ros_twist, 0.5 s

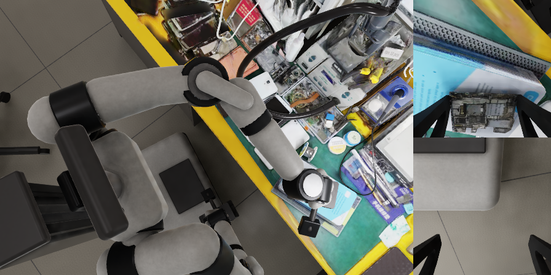R 197 -176 -381, 0 1 -100, 100 0 0, 89. L 430 -203 50, 3 5 -100, -75 66 1, 67. Base. Camera 182 -108 958, 9 17 -98, 88 -47 0

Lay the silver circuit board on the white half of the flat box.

right_twist: {linear: {x: 0.000, y: 0.000, z: 0.000}, angular: {x: 0.00, y: 0.00, z: 0.00}}
right_gripper: {position: 0.089}
left_twist: {linear: {x: 0.004, y: 0.002, z: -0.005}, angular: {x: 0.01, y: -0.02, z: -0.01}}
left_gripper: {position: 0.064}
cmd_vel: {linear: {x: 0.000, y: 0.000}, angular: {z: 0.000}}
